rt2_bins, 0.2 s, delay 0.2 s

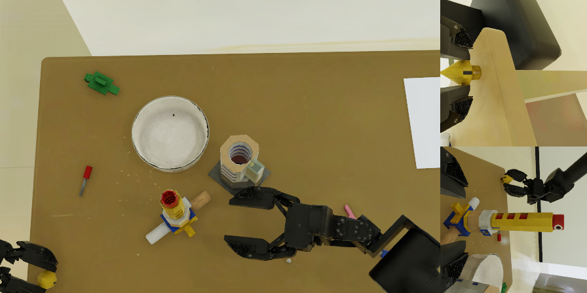R 296 -48 117, 23 94 -26, 97 -24 1, 59. L 227 329 24, -34 -62 -71, 88 -48 0, 35. Camera 154 -16 1156, 27 -3 -96, -10 -100 0

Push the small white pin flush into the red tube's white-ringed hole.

0 128 128 128 128 128 128 72 128 127 139 128 128 128 255
